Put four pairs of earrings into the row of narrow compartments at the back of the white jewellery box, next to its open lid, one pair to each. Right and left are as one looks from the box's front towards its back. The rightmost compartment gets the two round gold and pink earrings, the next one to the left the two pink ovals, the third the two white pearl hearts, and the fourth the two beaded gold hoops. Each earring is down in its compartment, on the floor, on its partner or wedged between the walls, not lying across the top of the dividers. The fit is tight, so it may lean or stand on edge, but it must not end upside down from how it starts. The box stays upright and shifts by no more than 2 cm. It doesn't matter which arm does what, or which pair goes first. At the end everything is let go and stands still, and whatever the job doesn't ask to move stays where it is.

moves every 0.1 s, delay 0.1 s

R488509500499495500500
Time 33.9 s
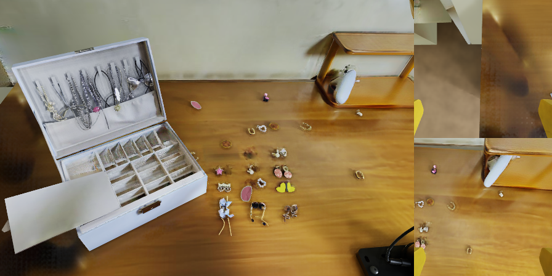C546 R598539359493587548599501513094 L378541338497589546600499509094

R476518499498490499500
R468523498498487499500
R465521497498485499490
R465519496498485498490
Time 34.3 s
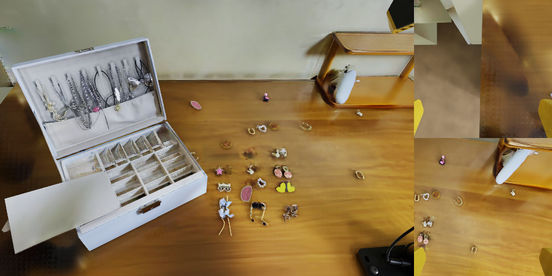C546 R590547360488589543597502523092 L378541338497589546600499509094

R467517497498486498495
R468519497498485497489
R467521498497485497489
R469521498496485497495
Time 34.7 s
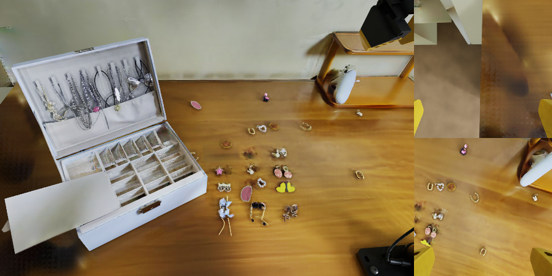C546 R579553359483591538593502538076 L378541338497589546600499509094

R468523500496485496490
R467525500496484495490
R468524499496485495495
R469525499495485494489
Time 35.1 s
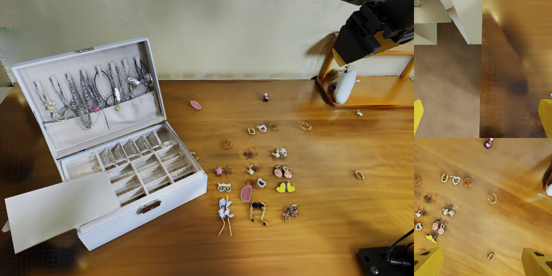C546 R568561358480593530585502552064 L378541338497589546600499509094

R467526500495485494489
R467526500496485494495
R467526499496485494489
R467526499496485494489
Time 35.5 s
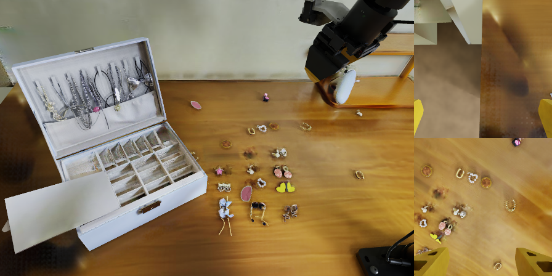C546 R557569358481596521577501564051 L378541338497589546600499509094

R466527499496485494495
R465526500497485494500
R463523501498486495500
R462521503499486495500
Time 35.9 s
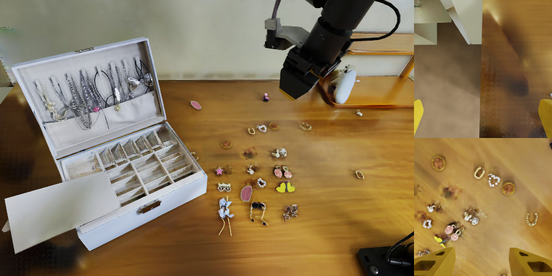C546 R546579356486598510566502575043 L378541338497589546600499509094

R461519505500487496500
R461519506500487497500
R462519506500488497500
R462521505501488498500
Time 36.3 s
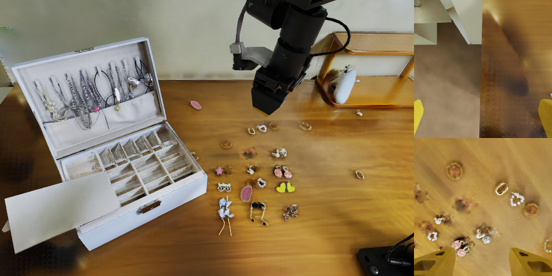C546 R535588356490599504557502582043 L378541338497589546600499509094

R463521505502489499500
R466519504502490499500
R473513504502492499500
R477511504503494500500
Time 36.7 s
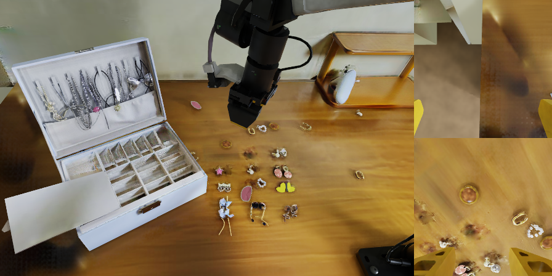C546 R526597356493600501549502587043 L378541338497589546600499509094

R481509505503495501500
R483509505503495501500
R485508504502496501500
R486506504502496501500
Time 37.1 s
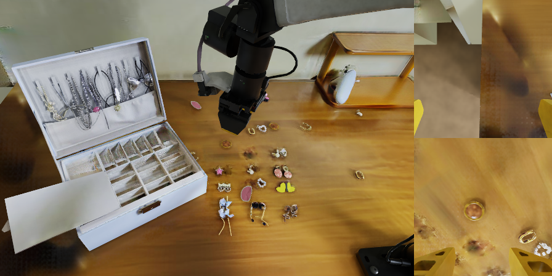C546 R522601356494600502546502589043 L378541338497589546600499509094

R488505503502496501500
R488505503503497502500
R490506502503497502500
R493508500501497500500
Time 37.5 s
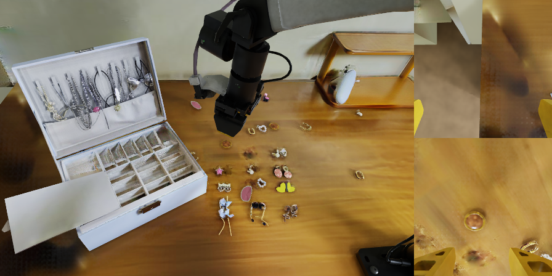C546 R519603357492600503545501589043 L378541338497589546600499509094

R497509497500497499500
R497509497500497499500
R497507497500497499500
R498506496500497499500
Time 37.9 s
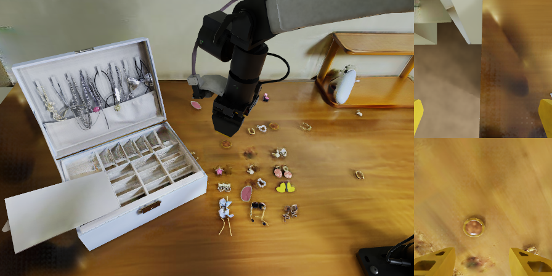C546 R519604357491600504545501589043 L378541338497589546600499509094

R498506496500497499500
R498506497500497499500
R498504498
R499503499
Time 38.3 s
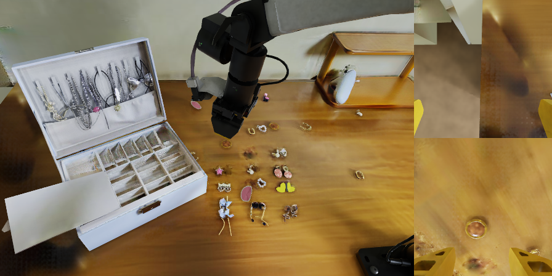C546 R518604357491600504544500590043 L378541338497589546600499509094

hold
hold
hold
hold
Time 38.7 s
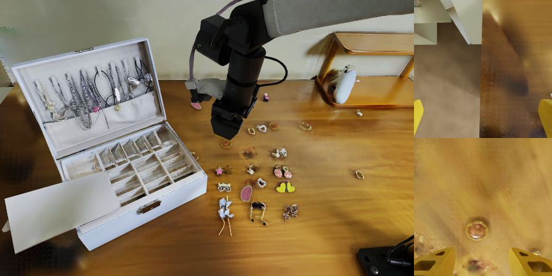C546 R518605357492600504543500590043 L378541338497589546600499509094

R498507498
R497513497
R498517496
R499516496
R499512498
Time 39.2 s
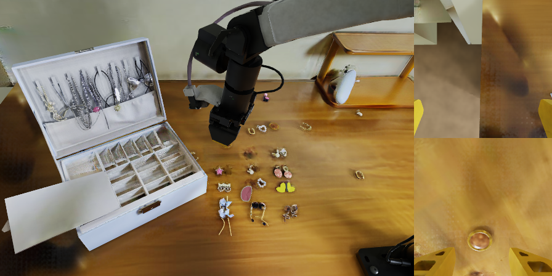C546 R517609356492600504542500591043 L378541338497589546600499509094

R500507499
R500506499
R500506500
R500508500
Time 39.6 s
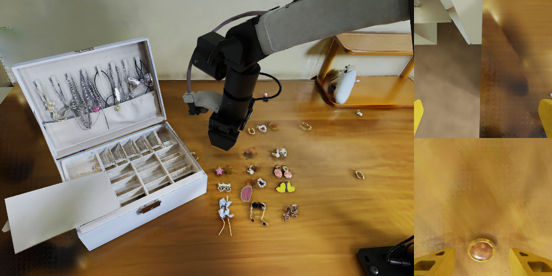C546 R517612355492600504541500591043 L378541338497589546600499509094

R500509499
R501507499
R500504499
R500503499
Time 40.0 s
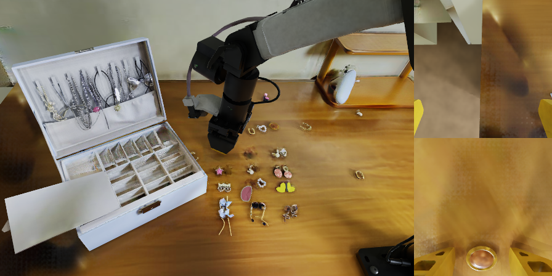C546 R517614355492600504541500591043 L378541338497589546600499509094

R500503499
R500503499
R501503499
R500503499
R500503499
R500503499
R501503499499502499460
R500503499499502499460
R502503500499502499478
R502503500499502499478
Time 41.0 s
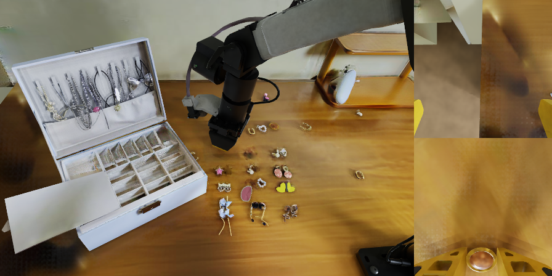C546 R516614355491600504541500591023 L378541338497589546600499509094

R502503500499502499478
R502503500
R502503500
R501503500
R501503500
R501503500
R502503500
R501503500
R502503500
R498489498498500505490
R495476497497499511490
R491467494497496518490
R485459492497493524490
R480455494499491528490
R479455493499489529490
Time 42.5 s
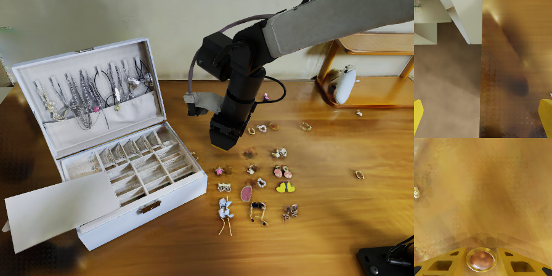C546 R514611353479598501537507593023 L378541338497589546600499509094

R480460490499487528490
R481463488499486527490
R480463488500486527490
R480463488501485527490
